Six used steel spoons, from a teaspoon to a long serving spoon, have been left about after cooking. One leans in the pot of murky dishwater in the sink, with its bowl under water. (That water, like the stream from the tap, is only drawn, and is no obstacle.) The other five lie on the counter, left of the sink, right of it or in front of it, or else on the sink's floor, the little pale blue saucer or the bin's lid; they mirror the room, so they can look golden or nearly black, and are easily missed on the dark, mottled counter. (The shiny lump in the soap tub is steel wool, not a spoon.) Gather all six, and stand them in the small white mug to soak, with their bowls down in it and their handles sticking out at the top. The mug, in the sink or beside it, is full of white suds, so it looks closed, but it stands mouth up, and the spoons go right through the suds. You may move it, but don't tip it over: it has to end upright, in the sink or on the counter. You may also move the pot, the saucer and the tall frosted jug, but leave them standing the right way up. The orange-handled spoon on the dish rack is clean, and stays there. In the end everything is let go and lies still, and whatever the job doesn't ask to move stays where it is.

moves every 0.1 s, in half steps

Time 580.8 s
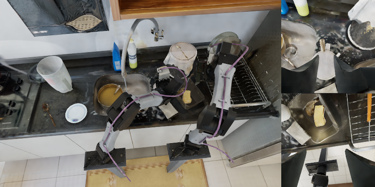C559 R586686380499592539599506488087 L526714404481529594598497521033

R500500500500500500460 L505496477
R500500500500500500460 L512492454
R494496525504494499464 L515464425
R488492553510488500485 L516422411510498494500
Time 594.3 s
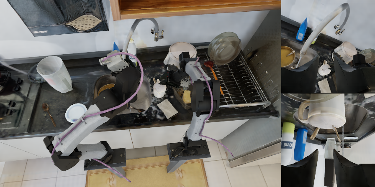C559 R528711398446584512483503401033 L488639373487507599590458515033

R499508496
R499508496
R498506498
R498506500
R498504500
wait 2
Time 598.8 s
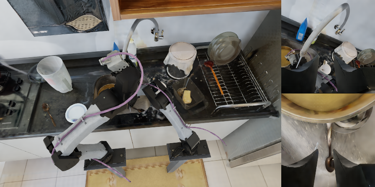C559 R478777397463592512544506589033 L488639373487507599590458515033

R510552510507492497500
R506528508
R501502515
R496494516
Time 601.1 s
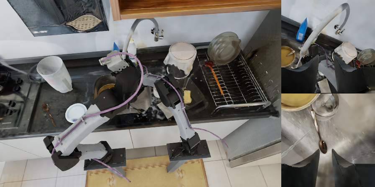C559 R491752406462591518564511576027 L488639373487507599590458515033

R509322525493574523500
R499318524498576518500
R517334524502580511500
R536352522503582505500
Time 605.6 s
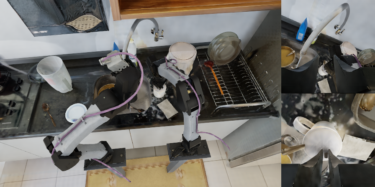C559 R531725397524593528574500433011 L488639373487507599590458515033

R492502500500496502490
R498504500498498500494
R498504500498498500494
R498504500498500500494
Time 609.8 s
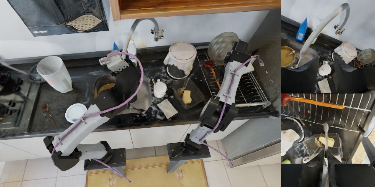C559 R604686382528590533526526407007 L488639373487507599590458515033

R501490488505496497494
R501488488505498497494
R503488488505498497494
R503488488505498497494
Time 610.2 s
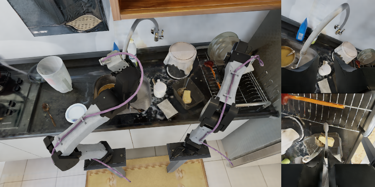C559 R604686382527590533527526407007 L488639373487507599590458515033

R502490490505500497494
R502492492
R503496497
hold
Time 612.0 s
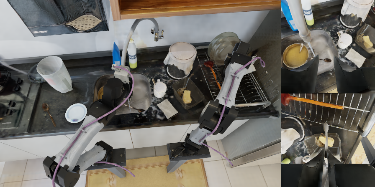C559 R604684381528589535527528408007 L485677372534531589593501464033

L521620470493580541500
L517622469495582540500
L513622468496584536500
L508630473496586534500
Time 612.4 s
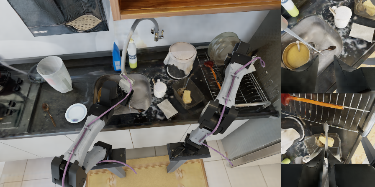C559 R604684381528589535527528408007 L483697370554546570574514434033

L505632477497588532500
L502628484498586526500
L498624491499582522500
L495618503500578516500
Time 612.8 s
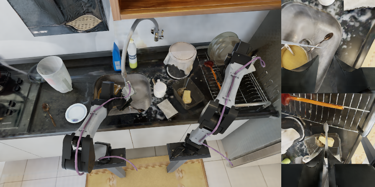C559 R604684381528589535527528408007 L480720369567561542542516411033

L493612513501576513500
L490600535505572507500
L490584561512570503500
L491584576515568499500
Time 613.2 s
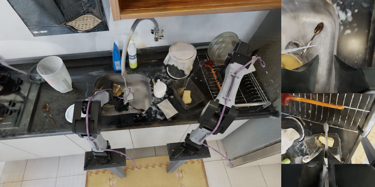C559 R604684381528589535527528408007 L477741373572569511510506401033

L494588581513566497500
L501594586513566497500
L506596592513564499500
L523604587510560502500
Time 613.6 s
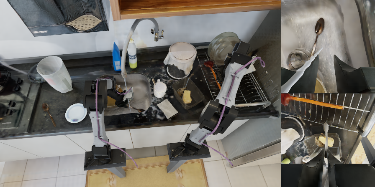C559 R604684381528589535527528408007 L476759386571569487479503402033

L539612581508556508500
L552606559508546512500
L557598539507536514500
L535584516502520509500
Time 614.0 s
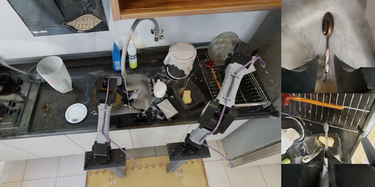C559 R604684381528589535527528408007 L484776397562574474457504410033

L514578503499508504500
L503554497
L503530497
L503510503
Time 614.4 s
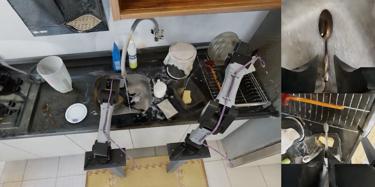C559 R604684381528589535527528408007 L484784395560574470455501411033

L505506505
L505506505
L505506503
L504506501
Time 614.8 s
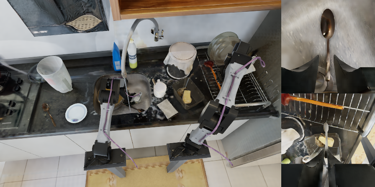C559 R604684381528589535527528408007 L485784396560575471455502411033

L505506497
L505504497
hold
hold
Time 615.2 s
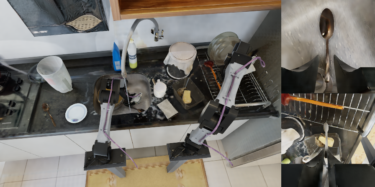C559 R604684381528589535527528408007 L485784396560574471455502411033

hold
L505508497
L508518492
L507526489
L504532480
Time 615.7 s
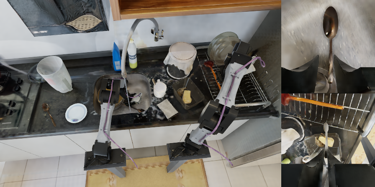C559 R604684381528589535527528408007 L485786398561575474455505411033

L503532478493498503500
L502528480493498503500
L502518480493500503500
L502512480491500502500
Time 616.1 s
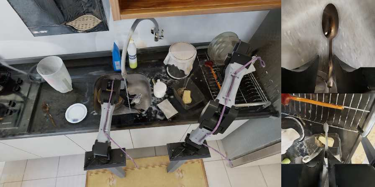C559 R604684381528589535527528408007 L485789398561575474455506411033

L502510480493500503500
L504510484493500503500
L502510482493500503500
L502510482493500503500
L504510484494500501467
L504510484496500501467
L503510488498500502485
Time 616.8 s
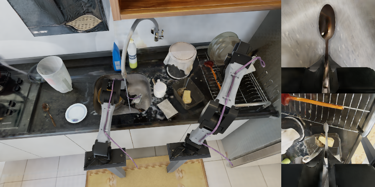C559 R604684381528589535527528408007 L485790396561574472455504411008

L498508489498500502493
L496508489498500502493
L496508489498500502493
L496508489
L496508489
L496508489
L496508489
L496508489
L496508489
L496508489
L496508489
L496468491
L496428491497502503493
L502424480498498498493
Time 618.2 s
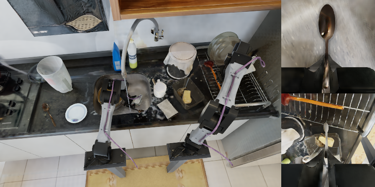C559 R604684381528589535527528408007 L485789392560573468455499411008

L510422484508494492493
L508420494515488489493
L506420491515484489493
L502412492520478494493
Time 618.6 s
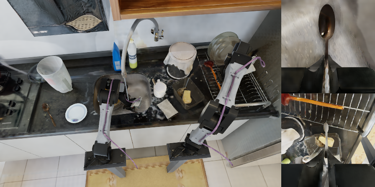C559 R604684381528589535527528408007 L486785386562573471457501410008

L497404495525474499493
L499394506530474513493
L500392516534476524493
L501402521535482535493
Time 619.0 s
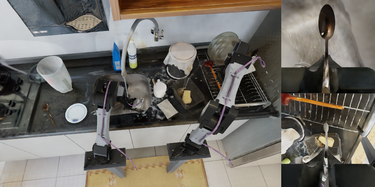C559 R604684381528589535527528408007 L487772384560580491466515407008

L496416520534486540493
L493430515533488546493
L493436513533490546493
L495428511534494549493
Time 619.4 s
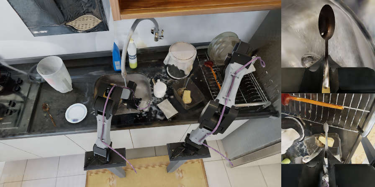C559 R604684381528589535527528408007 L488765384540592503462520410008

L496418507536498549493
L497388514538502551493
L496364518537504553493
L505328532540510552493
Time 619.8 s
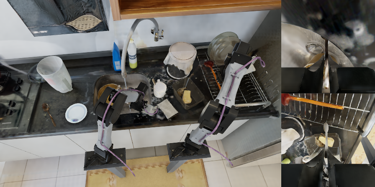C559 R604684381528589535527528408007 L489754380512599510450514415008

L517300551546516549493
L527282555548518543493
L529280552549520540493
L533284544547522537493
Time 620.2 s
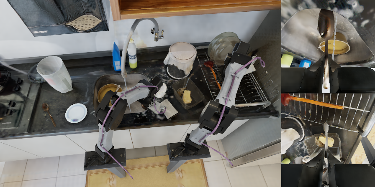C559 R604684381528589535527528408007 L495731382491598519437509423008

L532284538545524535493
L540288540546526533493
L544300543546528533493
L555336555544528530493
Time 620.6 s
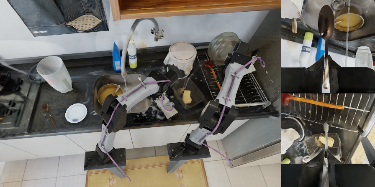C559 R604684381528589535527528408007 L507698386479590539422509438008

L563366565545528529493
L570398573543526526493
L573416576542526524493
L570452571536524524493
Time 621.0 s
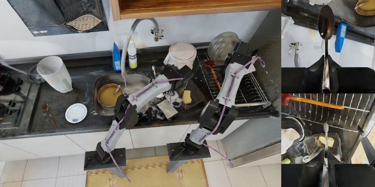C559 R604684381528589535527528408007 L523688396478579557413510452008

L565478568534522524493
L529492543525512518493
L494492519516504512493
L474474506511498507493
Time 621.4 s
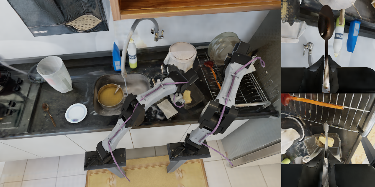C559 R604684381528589535527528408007 L532696402478574564409507460008

L471460502511498505493
L474442505515498499493
L474438505515496499493
L474430505515496497493
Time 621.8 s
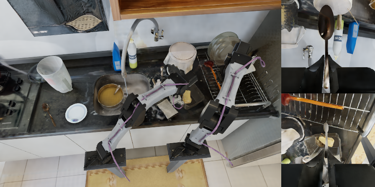C559 R604684381528589535527528408007 L531698402476574563408505460008

L476426505515496497493
L479430503513498497493
L485444503511498496493
L491464504507498497493
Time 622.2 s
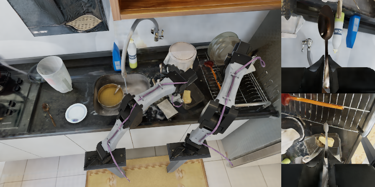C559 R604684381528589535527528408007 L529690402477570567409508460008

L497488503
hold
L502506502
L502508502
L502508500
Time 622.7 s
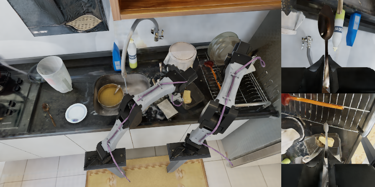C559 R604684381528589535527528408007 L529688402477570568409509460008

L502508500
L502510500
L502510500
L502510502
L502510502
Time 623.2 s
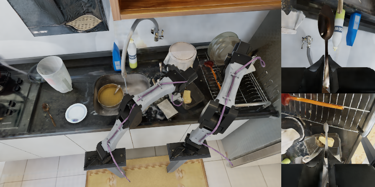C559 R604684381528589535527528408007 L529688402477569568409509460008

L502510500
L502512500
L502512500
L502510500
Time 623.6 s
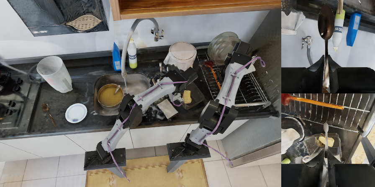C559 R604684381528589535527528408007 L529688402476570568409508460008

L500506500
hold
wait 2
L496514499
L495530497
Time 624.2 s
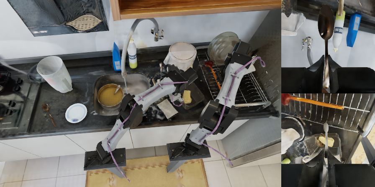C559 R604684381528589535527528408007 L530691403477570568409508460008

L491558494
L485570493
L485564493
L486552491
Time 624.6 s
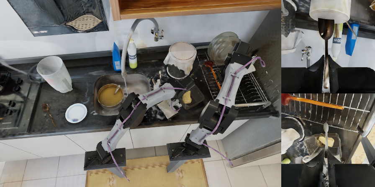C559 R604684381528589535527528408007 L530707402475570566409506460008

L489536493
L489532493
L489528493
L485530493
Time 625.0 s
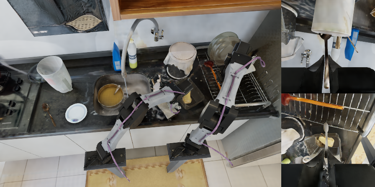C559 R604684381528589535527528408007 L530714403477570568409509460008

L485518493
L487508493
L491500496500500500526
L491498496500500500526
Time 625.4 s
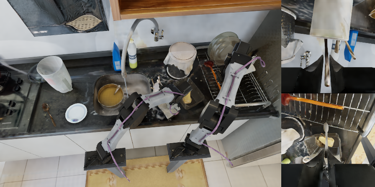C559 R604684381528589535527528408007 L529716402477570567409508460023

L491498496500500500520
L491498496
L493494496
L496488499
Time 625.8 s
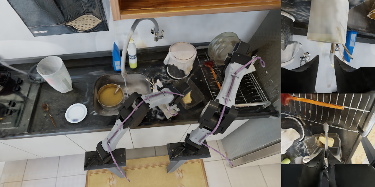C559 R604684381528589535527528408007 L528718402475570567409506460033

L498484500
L500484500
L500490500
hold
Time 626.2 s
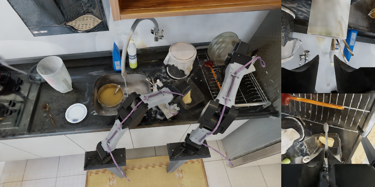C559 R604684381528589535527528408007 L528715402477570568409509460033

L500504500
L500504500
L502504500
L502504500
L500504500
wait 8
L508494483
L518484467
L513460460
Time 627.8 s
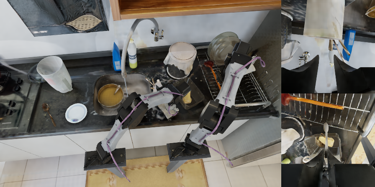C559 R604684381528589535527528408007 L527716400474571565409504460033

L517434459505500495500
L516396465511500488500
L510364472518500482500
L497344467522498474500
